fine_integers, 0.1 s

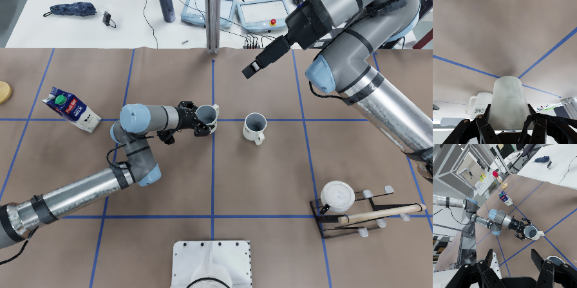R 517 -97 408, -20 69 -69, 71 -39 -59, 87. L 558 13 95, 36 -63 -69, 87 49 0, 82. Camera 192 -13 795, 35 -1 -94, -1 -100 1
51676,-9665,40799,-21144,-10144,-1654,8713,55766,1291,9483,12140,20572,-5164,8177

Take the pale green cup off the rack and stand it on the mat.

51660,-9684,40788,-21144,-10146,-1646,8760,55786,1270,9294,12102,20681,-5171,6174
